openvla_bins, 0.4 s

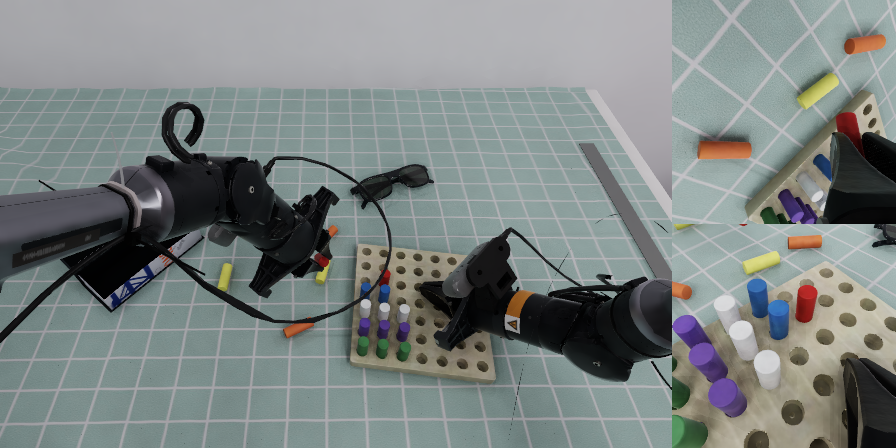R 131 93 607, -62 -10 78, 69 -55 47, 0. L -24 44 575, 36 34 87, 59 -81 7, 12. Camera 554, 2 -63 -78

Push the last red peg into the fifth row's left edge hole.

128 128 128 128 128 128 0 147 123 128 83 122 92 0
